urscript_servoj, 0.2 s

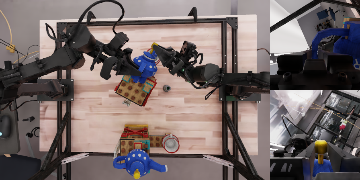R joints -11 91 40 72 21 58, 147 -36 327, 53 78 33, 51 2 -86, 20. L joints 26 85 65 19 55 -62, 55 22 368, -48 -88 0, 41 -22 -88, 12. Camera -2 8 850, 0 5 -100, 0 -100 -5
servoj([-0.1937, 1.5905, 0.7059, 1.2529, 0.3718, 1.0048]) # right
rq_move(192) # right
servoj([0.4519, 1.4914, 1.1423, 0.3402, 0.9519, -1.0814]) # left
rq_move(216) # left

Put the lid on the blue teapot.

servoj([-0.1878, 1.5865, 0.7122, 1.2500, 0.3647, 0.9613]) # right
rq_move(240) # right
servoj([0.4431, 1.4758, 1.1286, 0.3368, 0.9427, -1.0486]) # left
rq_move(255) # left
